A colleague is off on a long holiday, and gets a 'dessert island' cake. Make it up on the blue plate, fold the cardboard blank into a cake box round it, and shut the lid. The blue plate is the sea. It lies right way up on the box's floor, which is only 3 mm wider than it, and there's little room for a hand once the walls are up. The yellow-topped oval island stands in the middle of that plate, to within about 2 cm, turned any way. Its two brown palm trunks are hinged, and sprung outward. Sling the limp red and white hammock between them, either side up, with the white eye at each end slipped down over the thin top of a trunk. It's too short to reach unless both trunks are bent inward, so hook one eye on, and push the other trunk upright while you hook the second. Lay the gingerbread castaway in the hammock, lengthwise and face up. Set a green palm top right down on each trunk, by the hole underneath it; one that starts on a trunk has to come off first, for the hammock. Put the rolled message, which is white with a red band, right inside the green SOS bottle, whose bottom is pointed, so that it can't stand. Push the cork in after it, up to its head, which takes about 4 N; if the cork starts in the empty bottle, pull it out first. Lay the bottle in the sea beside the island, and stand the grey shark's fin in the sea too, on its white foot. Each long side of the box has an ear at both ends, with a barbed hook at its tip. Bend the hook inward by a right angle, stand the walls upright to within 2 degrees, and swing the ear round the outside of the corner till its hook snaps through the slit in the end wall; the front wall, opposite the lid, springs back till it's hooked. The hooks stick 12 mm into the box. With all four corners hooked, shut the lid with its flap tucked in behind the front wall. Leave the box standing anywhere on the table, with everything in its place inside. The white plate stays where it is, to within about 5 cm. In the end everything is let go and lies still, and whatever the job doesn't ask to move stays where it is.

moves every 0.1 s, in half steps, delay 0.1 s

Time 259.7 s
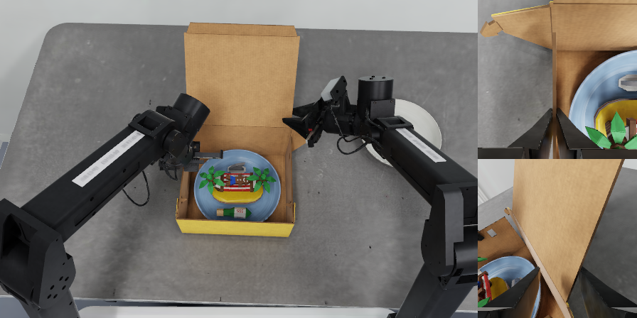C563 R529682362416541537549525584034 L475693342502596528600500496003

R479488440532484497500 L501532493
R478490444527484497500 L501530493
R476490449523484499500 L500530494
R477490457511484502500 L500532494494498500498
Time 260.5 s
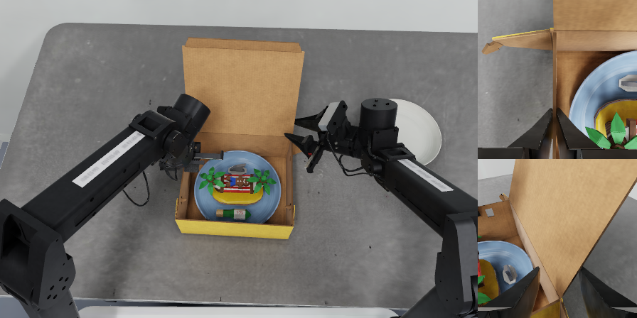C563 R530682357420539545550501587035 L475693342502596529600500494003

R474486493480482516500 L500530494494496500498
R478484507473486518500 L498518496494496500498
R487488515470490516500 L499506499494496500498
R496492516474496511500 L499502499493496502498
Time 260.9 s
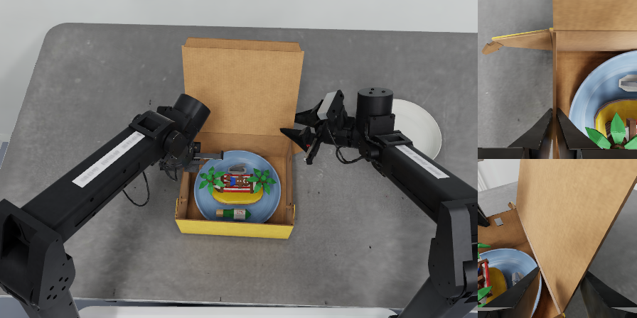C563 R527681359415538536544514589034 L475693342502596529600500494003

R502498513476498508500 L496496499494496500498
R502498504486500506500 L496498499
R501498496493498505500 L496498499
R500496494 L496500499
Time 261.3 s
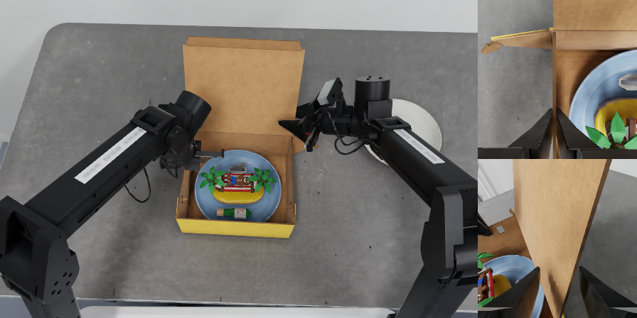C563 R526681362413539532543525587034 L476693342502596526600500494003

R500494494
R500496494
R500494494
R500494494
R500494494
